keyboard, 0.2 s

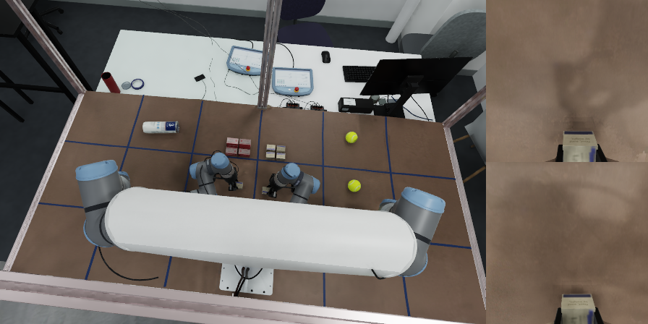R 164 1522 546, -26 97 2, -9 -1 -100, 36. L -19 1522 579, 26 97 -3, 9 1 100, 36. Camera 1573, 1 90 43, 100 -1 0

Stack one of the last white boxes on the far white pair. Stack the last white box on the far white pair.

R> r6 x36 L> r7 x36
